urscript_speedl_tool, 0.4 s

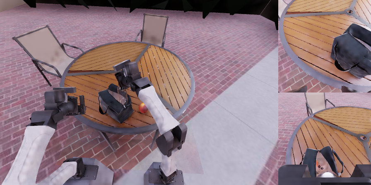R -94 510 494, -58 48 66, 75 -1 66, 25. L -334 577 348, -4 65 76, 100 0 5, 74. Camera 883, 3 76 64, 100 -3 0

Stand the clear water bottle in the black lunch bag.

speedl(in_tool([-0.116, 0.042, 0.058, -0.13, -0.05, 0.09]), a=5) # right
rq_move(255) # right
speedl(in_tool([0.000, 0.000, 0.000, 0.00, 0.00, 0.00]), a=5) # left
rq_move(0) # left
